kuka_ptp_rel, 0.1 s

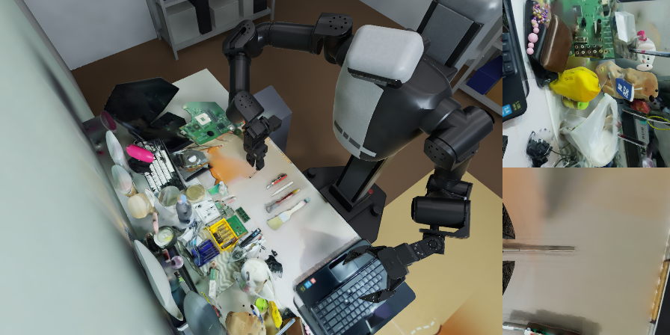R joints -78 -58 101 -109 38 -44 63, 328 -219 54, 0 0 -100, -22 98 0, 20. L joints 19 10 29 -153 -13 73 -55, 380 337 194, 78 -22 -58, -27 -96 0, 92. Camera 701 301 1085, -30 -43 -85, -82 57 0

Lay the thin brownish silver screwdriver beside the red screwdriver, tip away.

R: PTP_REL {A1 0.12, A2 0.16, A3 0.06, A4 0.30, A5 0.29, A6 0.08, A7 -0.35}
R: GRIP(21.3)
